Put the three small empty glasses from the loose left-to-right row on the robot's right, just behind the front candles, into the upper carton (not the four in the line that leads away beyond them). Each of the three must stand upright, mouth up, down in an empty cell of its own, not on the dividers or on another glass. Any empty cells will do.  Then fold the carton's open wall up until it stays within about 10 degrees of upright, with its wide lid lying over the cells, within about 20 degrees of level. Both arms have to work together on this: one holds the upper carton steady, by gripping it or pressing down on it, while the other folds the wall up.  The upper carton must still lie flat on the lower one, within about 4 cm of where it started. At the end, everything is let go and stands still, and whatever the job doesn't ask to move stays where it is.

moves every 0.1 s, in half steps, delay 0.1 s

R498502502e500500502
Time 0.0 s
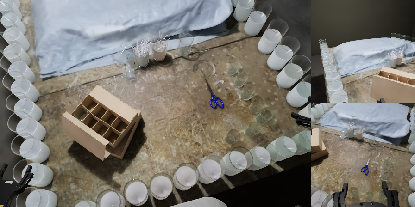C567 R603669322447557563578502563071e638679217 L393700284508526596600500491070e446711169

R495504503500498500500e501502504
R488508508500494502500e502506511
R481512512499492504500e502508517
R474518517499492504500e503512521
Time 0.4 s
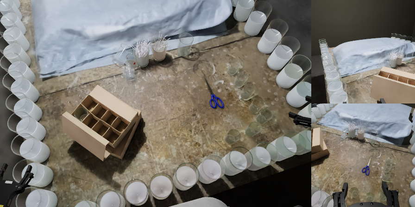C567 R602670323445557561576503565071e639679218 L393700284508526596600500491070e446711169

R467520519499488504500e505514526
R458522521499486504500e505514532
R454526524499484506500e504516536
R445528525499482504500e503516540
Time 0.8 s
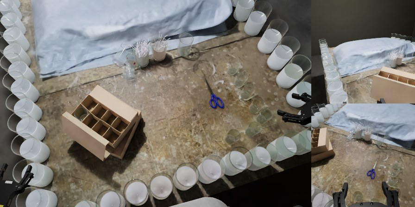C567 R595675327439556556570506571071e640682224 L393700284508526596600500491070e446711169

R441530526499480504500e505514544
R433530524500478502500e504514548
R430534521500478502500e503512550
R424534518500478500500e503508552
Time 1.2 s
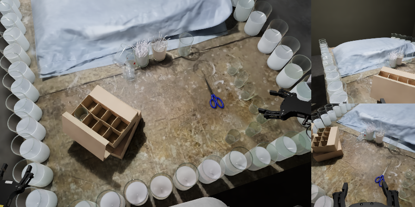C567 R582682332430555546559508580071e641684233 L393700284508526596600500491070e446711169

R423536516498476498500e502504556
R419536513501474496500e501498558
R422538509501476496500e501494558
R425542504499476494500e502490556
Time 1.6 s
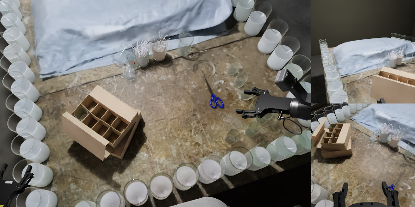C567 R566690334425557533545508589071e641685244 L393700284508526596600500491070e446711169

R428544500498476489500e501484558
R435546498501476488500e500480557
R444550496501478486500e499476551
R452554493500480484500e500472547
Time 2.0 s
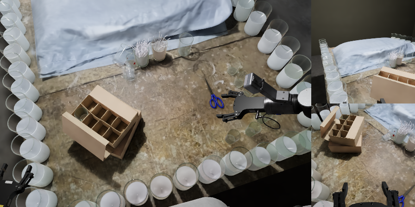C567 R552700334424562520530505595071e641682254 L393700284508526596600500491070e446711169

R463556492502480484500e501468543
R475556492502482482500e500466537
R488560491500486480500e501462533
R498558491500486480500e502460529
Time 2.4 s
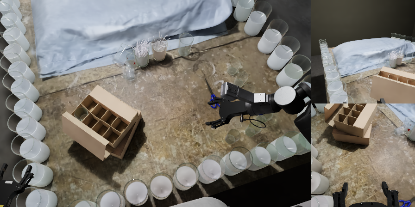C567 R545712332430571510517503598071e641675262 L393700284508526596600500491070e446711169

R510560492500488480500e501460523
R522558495502492480500e503458515
R532558495500494480500e504458511
R542556495498496479500e503460507
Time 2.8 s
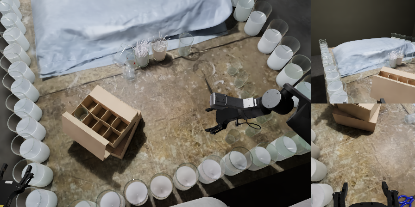C567 R548725330441580505510501600071e641667267 L393700284508526596600500491070e446711169

R548550498500498482500e503460503
R552546497502498484500e505462497
R558544497500500484500e503464495
R561542495500502484500e504468493
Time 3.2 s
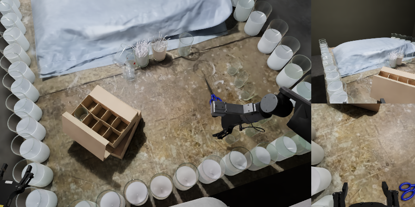C567 R557736328451587504508500600071e642660267 L393700284508526596600500491070e446711169

R559536495499502485500e504470491
R559532493499502487500e505474489
R555528494499504487500e503478488
R550522495500504490500e503480486
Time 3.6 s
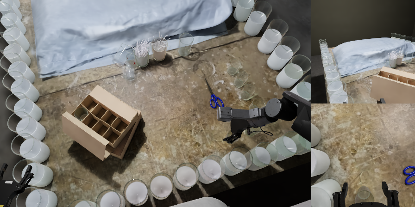C567 R569743326460591503509500600071e643654266 L393700284508526596600500491070e446711169

R544518495500504492500e503484486
R540514497499504494500e503486488
R531510499501504496500e502488490
R523508497e502492492
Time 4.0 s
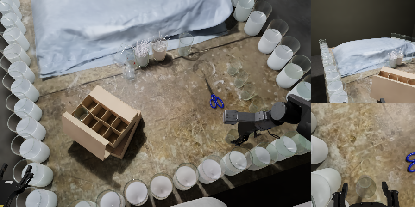C567 R577747325465593504511500599071e643651264 L393700284508526596600500491070e446711169

R513504499e501496496
R506500501e500500500
R503498503
hold
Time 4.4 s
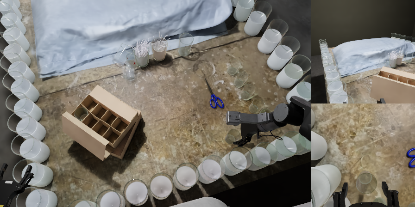C567 R579748325465594504512500599071e644650262 L393700284508526596600500491070e446711169

hold
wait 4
R500508500
R502516502
R500520500
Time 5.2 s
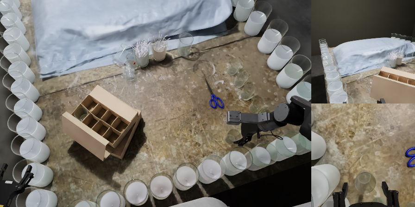C567 R580748325465594505512500599071e644650262 L393700284508526596600500491070e446711169

R500520498
R500518498
R500516498
R498514498
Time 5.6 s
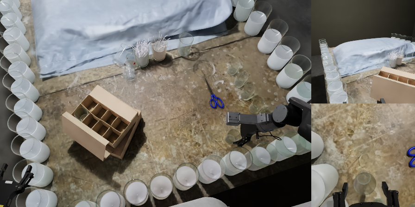C567 R580752326465594505512500599071e643652263 L393700284508526596600500491070e446711169

R498512498
R498512498
R498512498
R498510498
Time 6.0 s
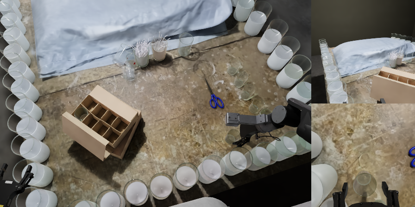C567 R580754326465594505512500599071e643653264 L393700284508526596600500491070e446711169

R498510498
R498510498
R498510498
R498508498
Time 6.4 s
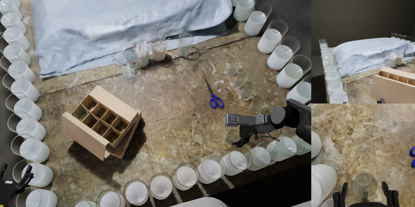C567 R580755326465594505512500599071e643654264 L393700284508526596600500491070e446711169

R498508498
R498508498
R498508498
R498508498
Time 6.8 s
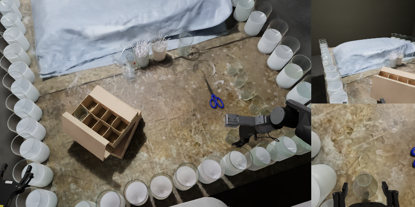C567 R580756326465594505512500599071e643654265 L393700284508526596600500491070e446711169

R498508498
R498508498
R498510498
R498508498
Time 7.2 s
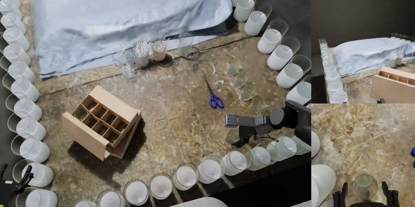C567 R580757326465594505512500599071e643655265 L393700284508526596600500491070e446711169

R498504498
hold
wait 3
R498502500498500498492
R498502500498500498492
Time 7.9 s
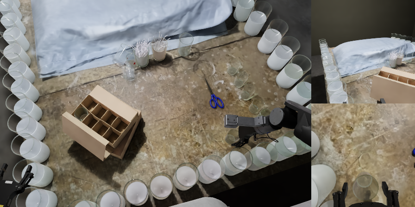C567 R580758325466594504512500599069e643655265 L393700284508526596600500491070e446711169

R496498501500500500484
R500498502500500500484
R500498502500500500484
R500498500500500500484
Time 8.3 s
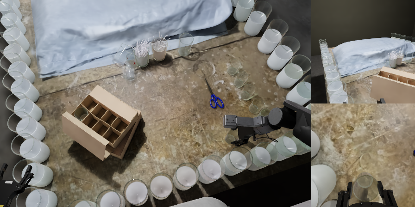C567 R580758325466594504512500599050e643656265 L393700284508526596600500491070e446711169

R500500500500500500484
R500500500500500500492
R500500500500500500492
R500488500500500500492
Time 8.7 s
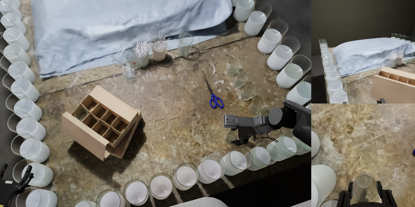C567 R580758325466594504512500599048e643655265 L393700284508526596600500491070e446711169

R500476500
R500468502
R500468502
R500470502
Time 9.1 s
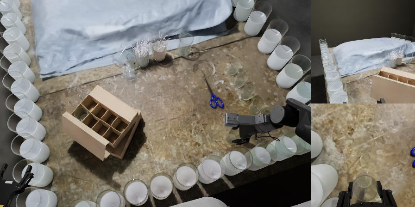C567 R580754325466594504512501599048e643654264 L393700284508526596600500491070e446711169

R500470500
R500470500
R502472502
R500472502
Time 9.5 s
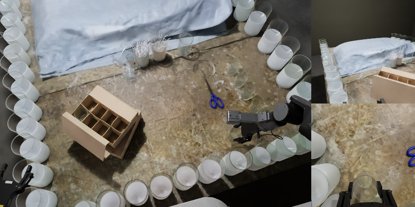C567 R580748325466594504512501599048e644651263 L393700284508526596600500491070e446711169

R500470500
R500468500
R500468502
R500470502
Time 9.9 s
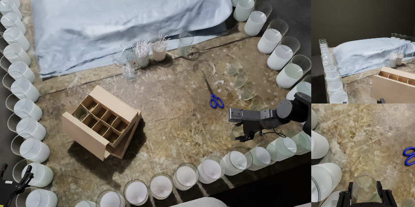C567 R580742325466594504512501599048e644648261 L393700284508526596600500491070e446711169

R500470502
R500470502
R500472502
R500472500
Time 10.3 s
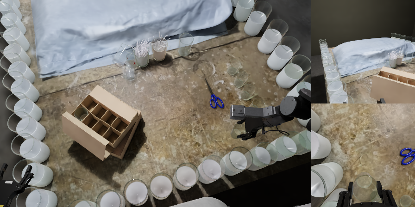C567 R580736325466594504512501599048e644646259 L393700284508526596600500491070e446711169

R500470500
R500470502
R500470502
R500470500
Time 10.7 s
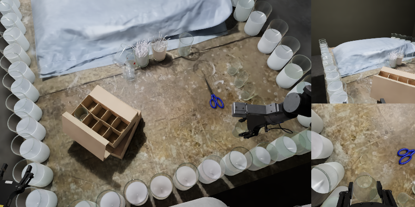C567 R580730325466594504512501599048e644645258 L393700284508526596600500491070e446711169

R500468502
R500468502
R500472502
R500484500
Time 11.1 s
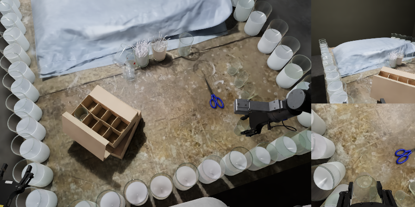C567 R580724325466594504512501599048e644643257 L393700284508526596600500491070e446711169

R500494500
hold
hold
R493500503502502502490e500504502
R475502511502504511490e500514508
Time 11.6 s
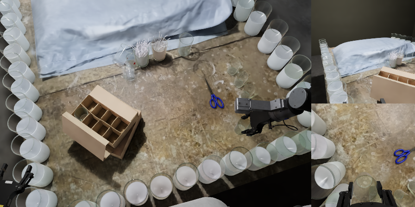C567 R580723326466594504513500599048e644644257 L393700284508526596600500491070e446711169

R448502523500508520490e502532521
R422502536500512529490e498548534
R398498545498514534490e494560544
R378494551495516540490e487566557
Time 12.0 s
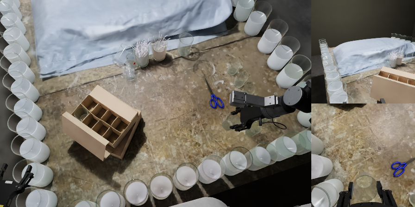C567 R567723331452587507520503598048e644650261 L393700284508526596600500491070e446711169

R359486555493516541490e477570569
R345480554491516541490e463568582
R332480545485514538490e449562591
R325482531481510529490e430552601
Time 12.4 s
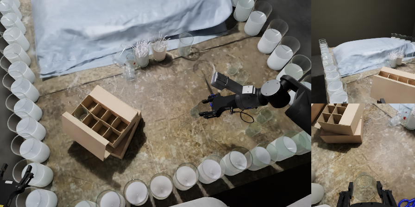C567 R538720342429570511531517594048e638663275 L393700284508526596600500491070e446711169

R318478519481506520490e415536606
R317478502481500512490e400516607
R321486485484496500490e387496604
R332490471488494491490e377476593
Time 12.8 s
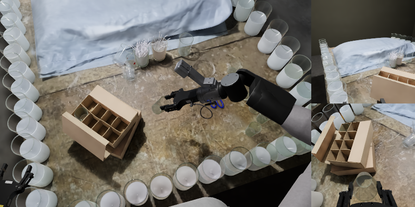C567 R503717345422562505533535588048e621669295 L393700284508526596600500491070e446711169

R349496458490492481490e371458582
R373504455498492473490e369442565
R395508456505492466490e370432549
R419512457510492463490e374424531
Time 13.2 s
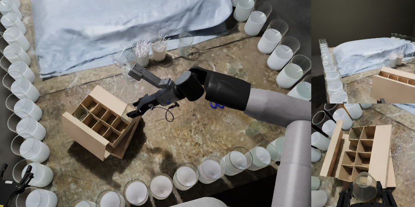C567 R475718337432573498536536586048e596661311 L393700284508526596600500491070e446711169

R439510468515494462490e382422515
R462508479518496463490e393424501
R474504488522496466490e408430492
R486500499521498470490e421440485
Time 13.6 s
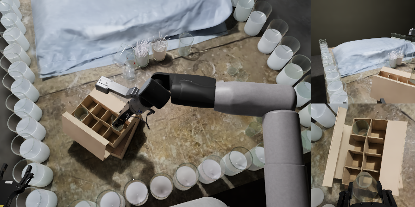C567 R465721331454589503541518590048e573647314 L393700284508526596600500491070e446711169

R493498505518498475490e438452484
R496496507514500483490e456464484
R499498506510500490490e474478490
R499498504505500495490e491490496
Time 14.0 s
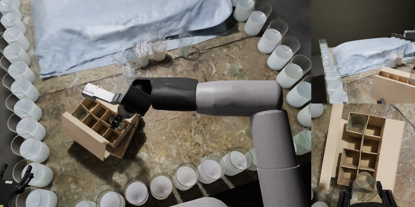C567 R463721331468594513542502591048e562638311 L393700284508526596600500491070e446711169

hold
hold
hold
hold
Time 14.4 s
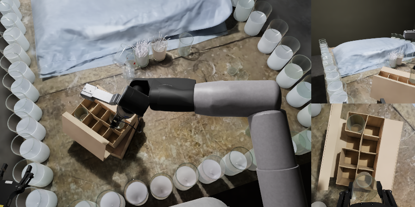C567 R463721331469594514542500591048e561637311 L393700284508526596600500491070e446711169

R502508502
R503516503
R503526503
R504528501
R502528498
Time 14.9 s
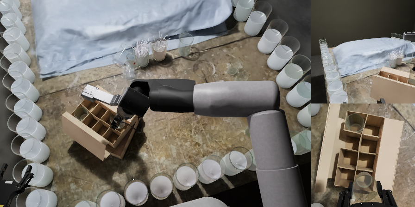C567 R463723332469594515542500591048e560639311 L393700284508526596600500491070e446711169

R502524498
R502524498
R500522498
R500518498
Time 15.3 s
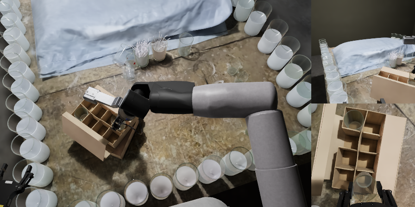C567 R464728332469594514542500591048e560641311 L393700284508526596600500491070e446711169

R500514500e503518505
R500514500e505520505
R500514498
R502514500
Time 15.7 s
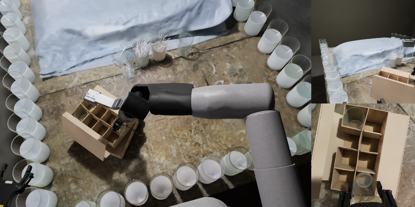C567 R464730331469594514542500591048e560644312 L393700284508526596600500491070e446711169

R502512502
R502512500
R502510500
R502510500
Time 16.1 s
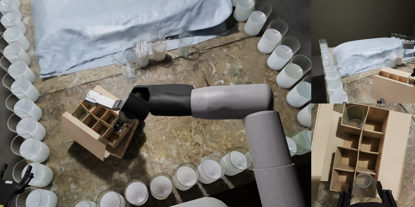C567 R464732331469594514542500591048e560645312 L393700284508526596600500491070e446711169

R500510500
R502510500
R500508500
R500508500
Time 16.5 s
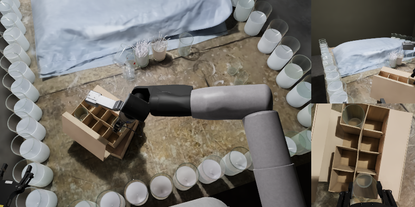C567 R464733331469594514542500591048e560646312 L393700284508526596600500491070e446711169

R500508500
R502510500
R502510500
R500510500
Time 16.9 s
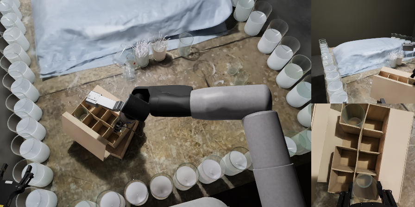C567 R464734331469594514542500591048e560646312 L393700284508526596600500491070e446711169

R500508500
R500508498
R500506498
R502504498
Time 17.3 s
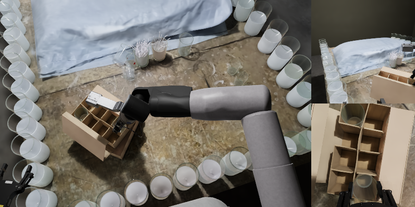C567 R464735332469594514542500591048e560647312 L393700284508526596600500491070e446711169

R500504500
hold
hold
hold
hold
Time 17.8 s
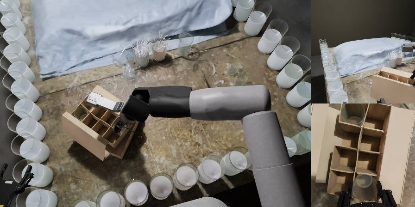C567 R464736331469594514542500591048e559647312 L393700284508526596600500491070e446711169

R500500500500500500524
R500498500500500500524
R500496500500500500517
R500492500
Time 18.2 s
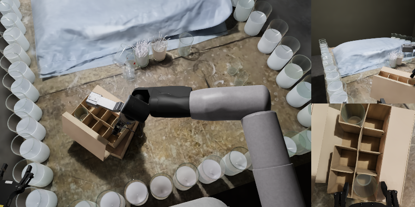C567 R464736331469594514542500591068e560647312 L393700284508526596600500491070e446711169

R502482500
R500472500
R500466502
R500472500
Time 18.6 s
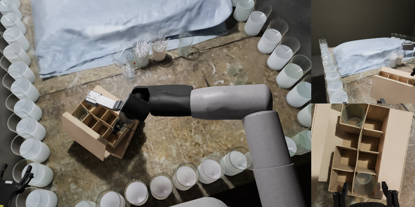C567 R464733331470594514542500591070e560646312 L393700284508526596600500491070e446711169

R500484500
R500494500
hold
hold
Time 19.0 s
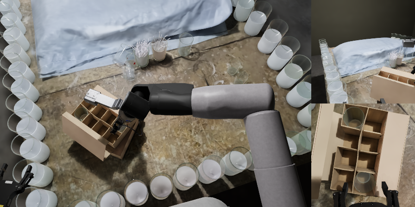C567 R464730331469594514542500591070e561644312 L393700284508526596600500491070e446711169

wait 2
R501498504500500502500e508500502
R505498515499502506500e518504504
R511498531500504510500e531508507
R521498546501506515500e543514508
R528498557500508516500e557518509
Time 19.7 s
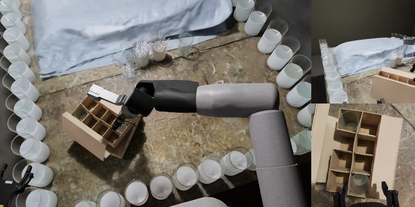C567 R465729336464592515543502590070e565645313 L393700284508526596600500491070e446711169

R540498570500508520500e568524507
R552500577501508523500e581526504
R570502583503508523500e591528498
R584502582505506522500e598530491
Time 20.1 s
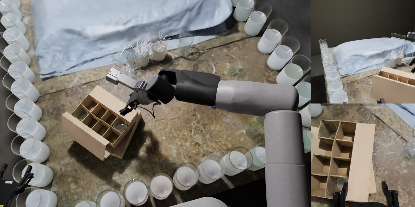C567 R473728351451585518546507588070e579649314 L393700284508526596600500491070e446711169

R601504580508504520500e604532482
R617508573508502520500e608532473
R634516561509500516500e609530461
R649522548510498510500e609528451
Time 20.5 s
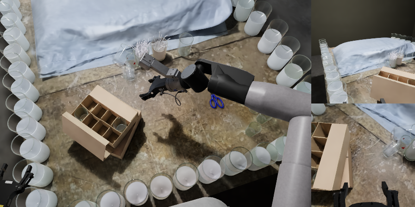C567 R493727366439575524545508589070e600655309 L393700284508526596600500491070e446711169

R660526527511494505500e605524441
R670532509510492500500e602518430
R677538488508490493500e595514423
R681544471507490489500e588508417
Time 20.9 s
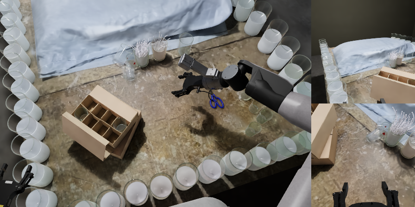C567 R525732371435572525538501593070e620659297 L393700284508526596600500491070e446711169

R679544452503488486500e579502413
R678548435500486482500e567498412
R672546426497486479500e556494414
R662542417493486478500e547492418
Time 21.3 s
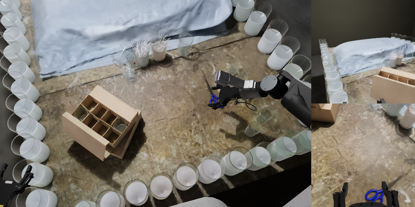C567 R561741360441578520526495596070e635660281 L393700284508526596600500491070e446711169

R650536415493488478500e538488422
R635530417493490478500e530486429
R618524422490492479500e522486439
R592518435491494484500e515488452
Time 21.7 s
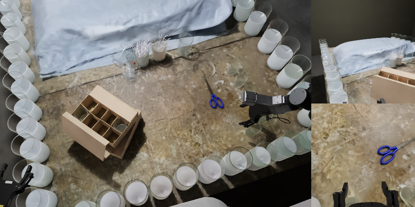C567 R590748343453588510516497599070e643658266 L393700284508526596600500491070e446711169

R567512449492494488500e510492465
R540508468495496495500e505496479
R515502489e502498490
R505500497
